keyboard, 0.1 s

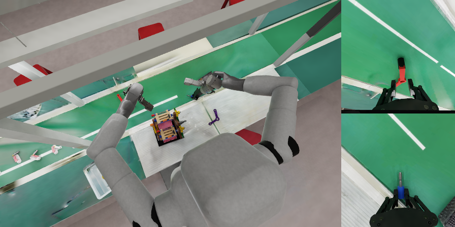R 165 999 434, -34 94 6, 31 5 95, 13. L -261 942 363, -30 94 13, -38 1 -93, 27. Camera 1014, 0 96 29, 100 0 0

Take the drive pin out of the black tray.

R> f2 x13
